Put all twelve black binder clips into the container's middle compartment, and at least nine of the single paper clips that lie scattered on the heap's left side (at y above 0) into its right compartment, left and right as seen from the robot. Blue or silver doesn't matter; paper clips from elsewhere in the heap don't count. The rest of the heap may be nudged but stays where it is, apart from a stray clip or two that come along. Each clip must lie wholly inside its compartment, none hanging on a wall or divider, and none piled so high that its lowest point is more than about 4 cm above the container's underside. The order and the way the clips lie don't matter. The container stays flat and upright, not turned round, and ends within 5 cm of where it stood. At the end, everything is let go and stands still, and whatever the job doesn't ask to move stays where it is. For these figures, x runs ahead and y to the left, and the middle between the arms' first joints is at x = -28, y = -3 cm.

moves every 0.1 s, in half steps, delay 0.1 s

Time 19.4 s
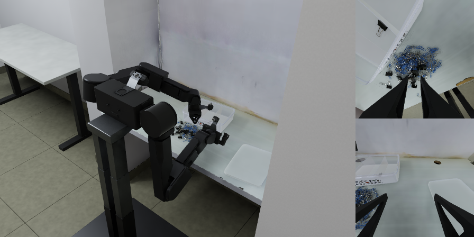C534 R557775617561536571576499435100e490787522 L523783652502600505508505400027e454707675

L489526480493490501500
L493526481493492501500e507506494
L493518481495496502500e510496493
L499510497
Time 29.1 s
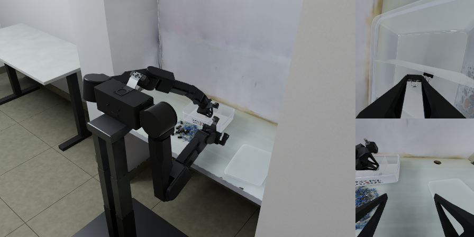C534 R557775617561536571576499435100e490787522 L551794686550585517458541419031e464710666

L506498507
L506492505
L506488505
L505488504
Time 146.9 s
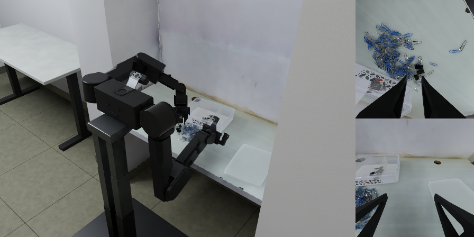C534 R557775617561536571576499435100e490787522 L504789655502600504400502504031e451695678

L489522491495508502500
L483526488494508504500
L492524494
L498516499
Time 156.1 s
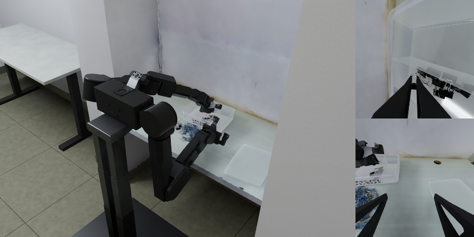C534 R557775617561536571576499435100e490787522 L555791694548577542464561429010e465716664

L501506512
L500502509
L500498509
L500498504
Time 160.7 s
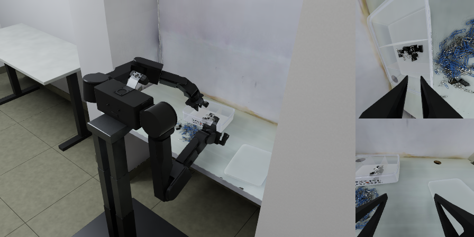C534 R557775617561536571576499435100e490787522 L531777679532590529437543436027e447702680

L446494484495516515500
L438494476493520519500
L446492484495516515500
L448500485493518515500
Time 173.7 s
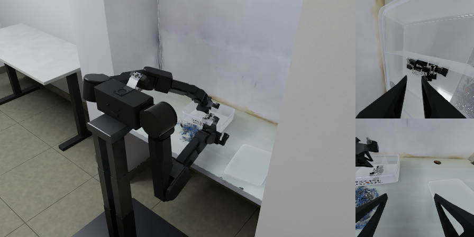C534 R557775617561536571576499435100e490787522 L547785688539585537458552425031e459710671

L452448451483494494500
L461474465486498496500
L451494473484494497500
L438502472478484496500
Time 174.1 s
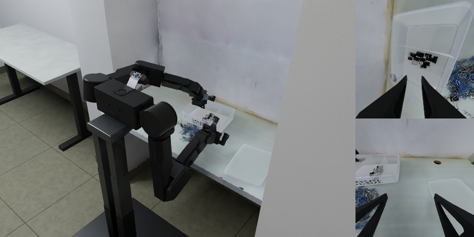C534 R557775617561536571576499435100e490787522 L540774683539586533464547419031e448706679

L439508474479488497500
L437510475478486499500
L435502468477482498500
L443498471481488498500
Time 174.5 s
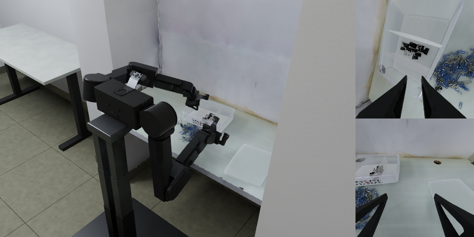C534 R557775617561536571576499435100e490787522 L528776680536589527477536410031e438710684

L437504473480486500500
L434502472478482499500
L442502473481486498500
L439508474480484500500
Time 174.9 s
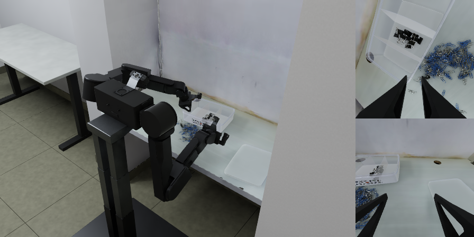C534 R557775617561536571576499435100e490787522 L516777676534592520489525404031e427714687

L434512472476480500500
L449510477483486499500
L459530483484486501500
L469544481480482500500
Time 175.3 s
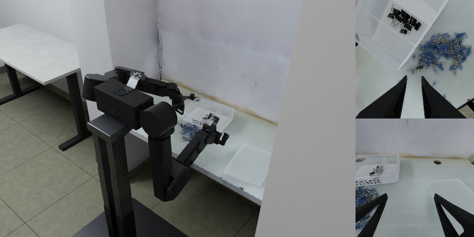C534 R557775617561536571576499435100e490787522 L506780673531594513503513401031e418719689

L473542483484486501500
L476542491489488504500
L490534498491490500500
L495532497491492500500
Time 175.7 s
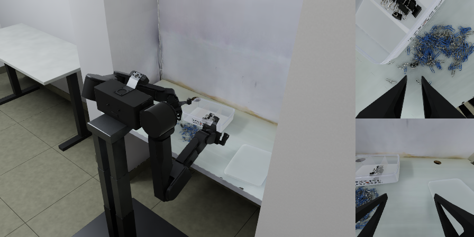C534 R557775617561536571576499435100e490787522 L502789670529595507512504401031e416725687

L492530503494492504500
L497524501497496503500
L506518501
L507520499
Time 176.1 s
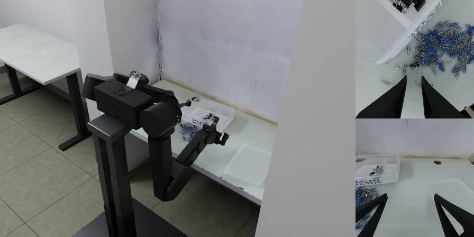C534 R557775617561536571576499435100e490787522 L501793671528596506515502401031e415727687

L503520499
L503518499
L503518499
L503518499
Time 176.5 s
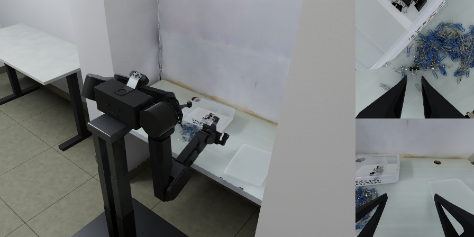C534 R557775617561536571576499435100e490787522 L503795671529596506516501401031e416728686

L501514498
L498510499
L499506497
L499504497
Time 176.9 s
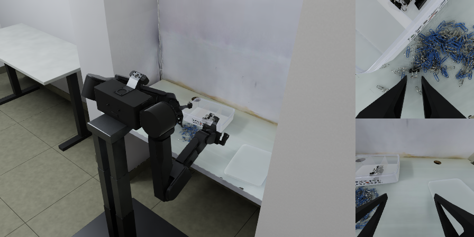C534 R557775617561536571576499435100e490787522 L503797671529596506516501401031e417729685

L499504497
L499504497
L499504497
L499504497
L499504497
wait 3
L504498500498496499500
L510496502498494499500
L513494501496494498500
L514492504496494498500
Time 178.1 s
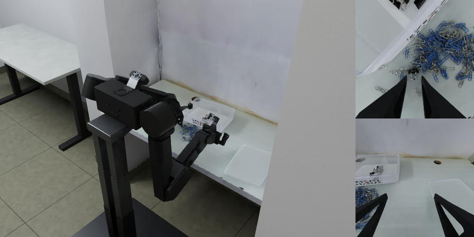C534 R557775617561536571576499435100e490787522 L504798671528596506517501401031e418730685

L515488507498492499500
L515490507498492499500
L512490503
L506490505
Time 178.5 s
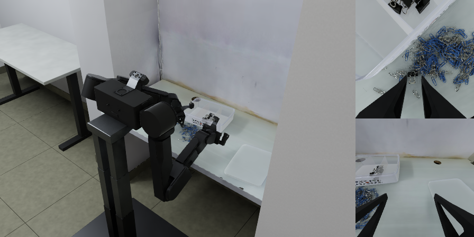C534 R557775617561536571576499435100e490787522 L506798671528596505520499402031e420730685

L501490507
L502492505
L500494504
L500494504
L500494504
L501496503
L501496503
L500496504
L500496504
L501496503
L498498504
L499496502
L501496503
L501496503
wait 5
L497500505500500500468
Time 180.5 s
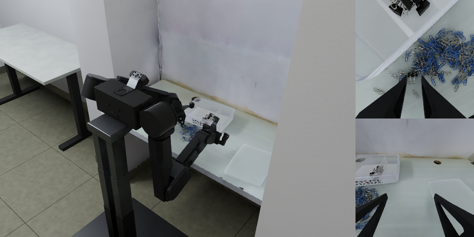C534 R557775617561536571576499435100e490787522 L506797671528596505521498402031e420730685

L496500509500500500468
L498500508500500500484
L498500508500498500490
L496500509502498501490
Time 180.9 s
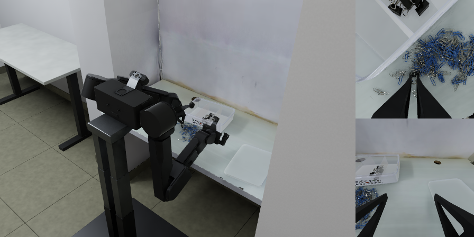C534 R557775617561536571576499435100e490787522 L506797671528596504521498402010e420730685

L497500507502500501490
L497500507
L497500507
L497500507
L497500507
L497500507
L497500507
L498498508
L498498508
L499500506
L498500504
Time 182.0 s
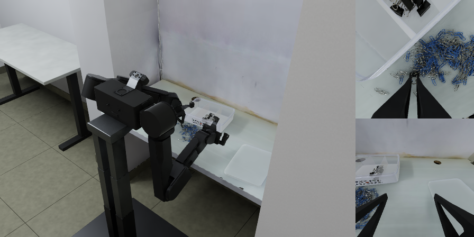C534 R557775617561536571576499435100e490787522 L506797671528596504521498402010e419729685

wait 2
L488478503505504498490
L475454502510510498490
L483418499518520495490
L500400491524528491490
L517396486526532492490
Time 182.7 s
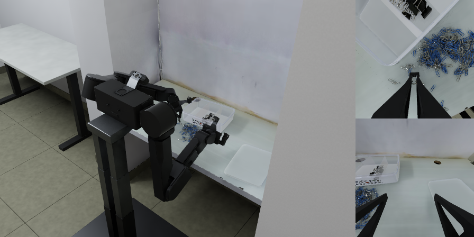C534 R557775617561536571576499435100e490787522 L503787674530595511515507401010e416723688

L518404489525532494490
L539438500524530496490
L555466510523526497490
L549490507517516501490
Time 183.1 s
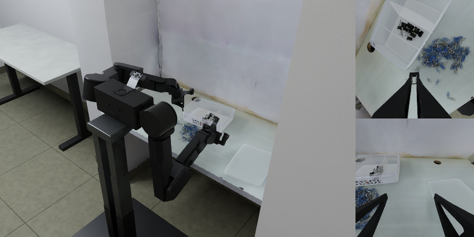C534 R557775617561536571576499435100e490787522 L508770675537591521495525403010e418712690

L558498509515514500490
L566500519520518500490
L569498523520514500490
L571496522520514500490
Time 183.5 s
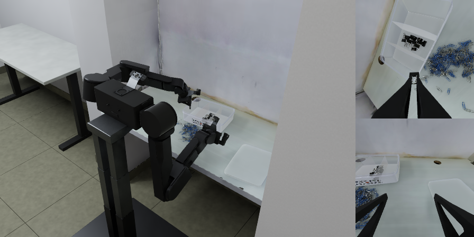C534 R557775617561536571576499435100e490787522 L520769679540587527484536408010e428708688

L573498523522516501490
L568500525521514503490
L569498523521514503490
L570496525523514502490
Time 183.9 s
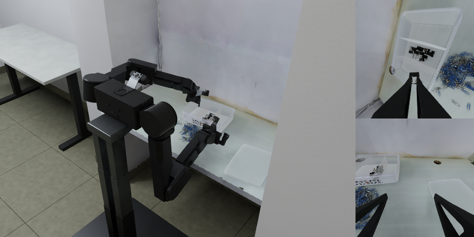C534 R557775617561536571576499435100e490787522 L531768682543584533474547416010e438705685

L566498524521512503490
L562514522517510501490
L560532528517508501490
L539534520511506505490
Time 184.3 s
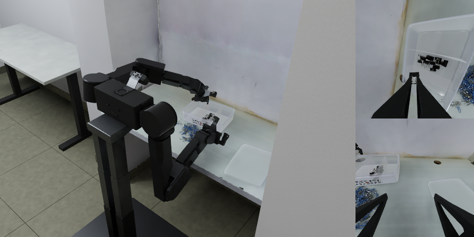C534 R557775617561536571576499435100e490787522 L546768688547578541465559427010e451702678

L526546516505500503490
L518566517
L513584510
L508562502
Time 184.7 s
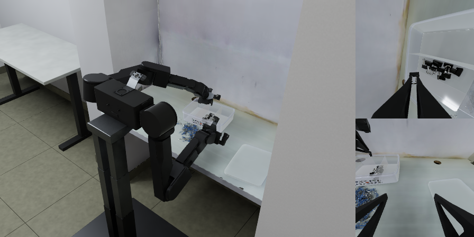C534 R557775617561536571576499435100e490787522 L552774692549576543465562430010e457705673

L511540501
L512538503
L512536503
L508540497
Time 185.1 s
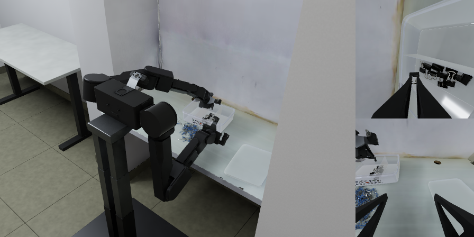C534 R557775617561536571576499435100e490787522 L553783695548576543465562430010e462710669

L505538494
L505528494
L505522494
L506524492
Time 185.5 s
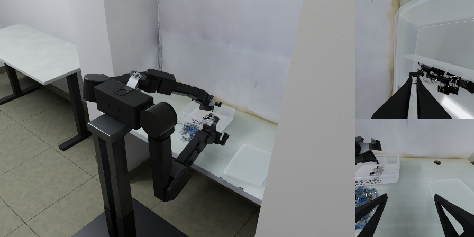C534 R557775617561536571576499435100e490787522 L554788696547577544465562430010e465713665

L507526490
L508526488
L506518487
L503512488
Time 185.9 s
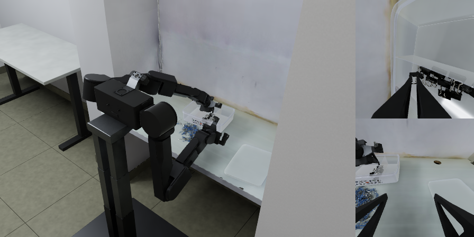C534 R557775617561536571576499435100e490787522 L555790697547577544465562430010e466714663

L503510488
L503510488
L501510487
L503510484
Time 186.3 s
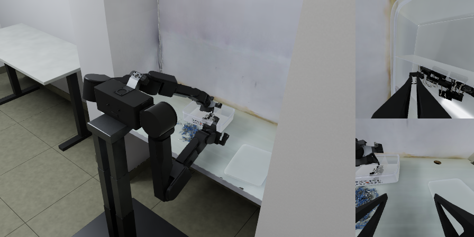C534 R557775617561536571576499435100e490787522 L555791697547577544465562430010e467715663

L503510484
L503510484
L503510484
L503510484
L503510484
L503510484
L503510484
L503506488
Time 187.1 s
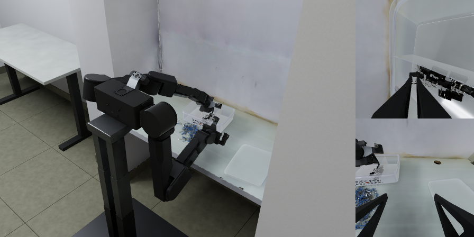C534 R557775617561536571576499435100e490787522 L555792697547577544465562430010e467715663

L504502491
L503500495
L503500495
L503500495
L505500494
L503500495
L503500495
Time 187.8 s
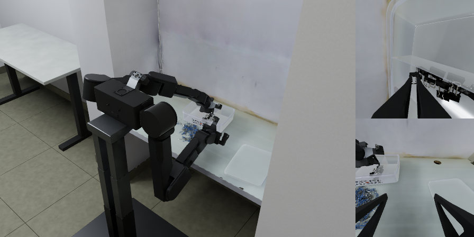C534 R557775617561536571576499435100e490787522 L555792696547577544464562430010e467715662

hold
hold
L501500498500502500518
L501500498500502500518
L501500498500500500515
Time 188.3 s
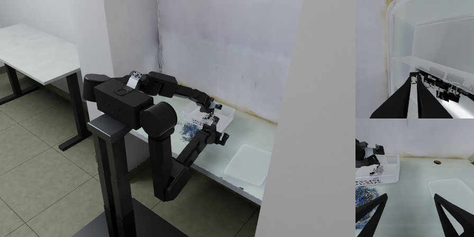C534 R557775617561536571576499435100e490787522 L555792696547577544464562430018e467715662

hold
hold
hold
hold
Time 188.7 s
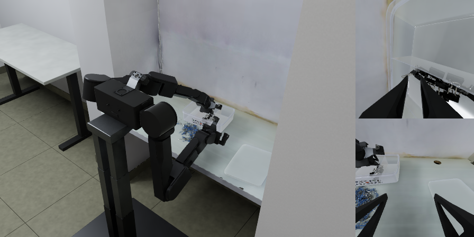C534 R557775617561536571576499435100e490787522 L555792696547577544464562430027e467715663

L492472488
L482442476
L471416467496504498500
L468396474496502498500
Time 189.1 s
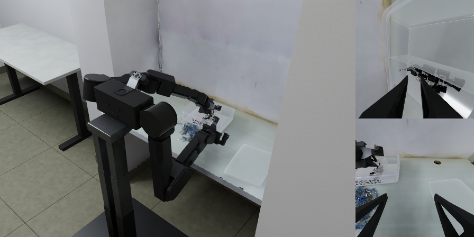C534 R557775617561536571576499435100e490787522 L553791691545578544461561431027e464714666

L458426461488502501500
L450462451483500503500
L450482461485498504500
L442494469484496506500
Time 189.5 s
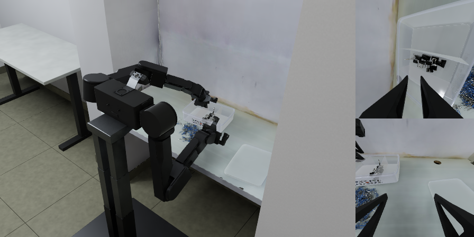C534 R557775617561536571576499435100e490787522 L545775686542581541462557427027e453705676

L437496469483492508500
L432500466482494510500
L458502476487498505500
L457500478487496505500
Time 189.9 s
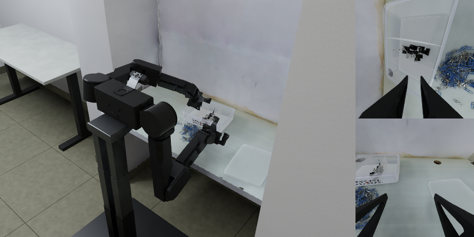C534 R557775617561536571576499435100e490787522 L532776679534588534461546420027e444705682

L443500471482490510500
L430502470482492511500
L455504484489496506500
L458504481489496506500
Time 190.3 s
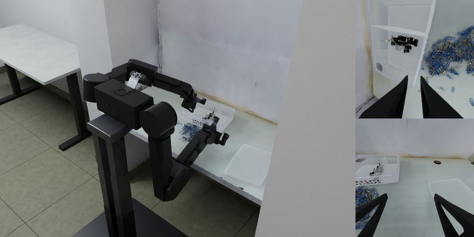C534 R557775617561536571576499435100e490787522 L521777674527593526463535414027e438706685

L444504472484492510500
L433508469484490510500
L433520469483490512500
L438530463481492513500e474500508
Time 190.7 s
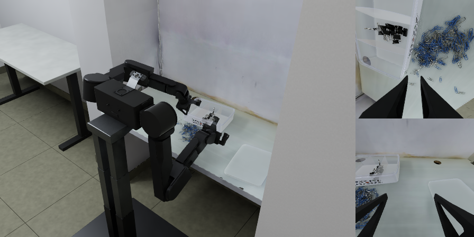C534 R557775617561536571576499435100e490787522 L511779669518596519466525409027e433708686

L441532466483492512500e480498506
L435536474489492515500
L438534476485490513500
L440538472484492515500
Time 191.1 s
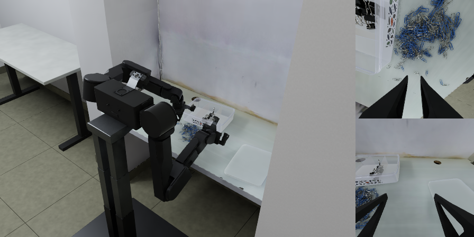C534 R557775617561536571576499435100e490787522 L500785661509599509470512405027e429709687

L462526482490494508500e492500503
L476522491494494504500e499494502
L475524497497496507500
L477524492495496506500
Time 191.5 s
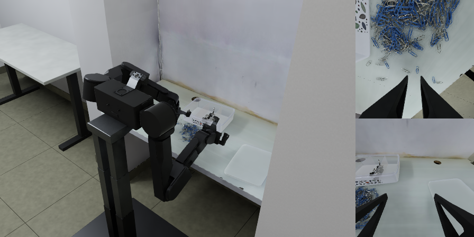C534 R557775617561536571576499435100e490787522 L493792657502600503473503404027e428712688

L481522498496496505500
L484526497
L490522507
L493520510e504498500
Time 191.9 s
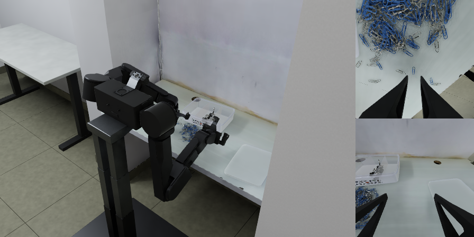C534 R557775617561536571576499435100e490787522 L491795655501600500473501404027e427714687

L496520514e507496499
L494518513
L504514511
L503512508
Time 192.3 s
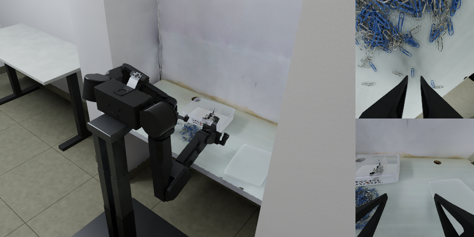C534 R557775617561536571576499435100e490787522 L490799655500600500474500403027e428715687

L503508508
L499506506
L500506504
L499504506
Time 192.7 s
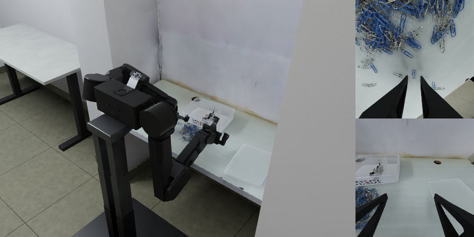C534 R557775617561536571576499435100e490787522 L490800656501600500474500403027e428715687

L499504506
L499504506
L499504506
L499504506
L500504504
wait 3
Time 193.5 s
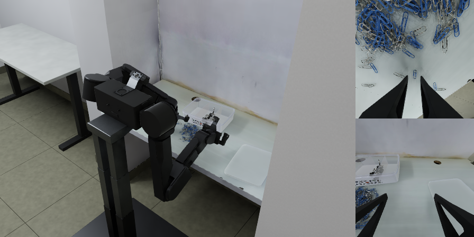C534 R557775617561536571576499435100e490787522 L490800656500600500475500403027e428715687

hold
L500506500
L500510500
L498514499
L500514500
L502514501
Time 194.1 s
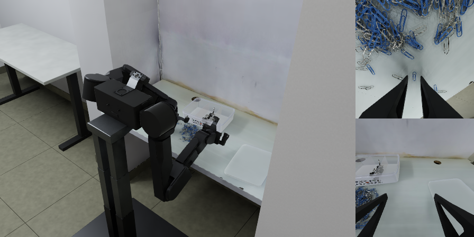C534 R557775617561536571576499435100e490787522 L490802656500600500475500403027e429716687

L501514503
L501514503
L500500500
hold
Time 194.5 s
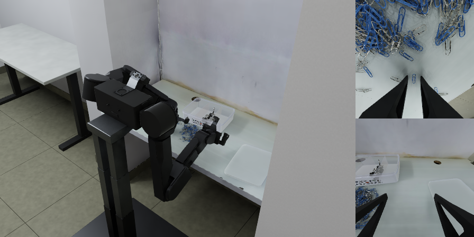C534 R557775617561536571576499435100e490787522 L490804656500600500475500403027e429717686

L499498497
L499496497
L499498497
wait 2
L499498497498502499479
L499496497498502499479
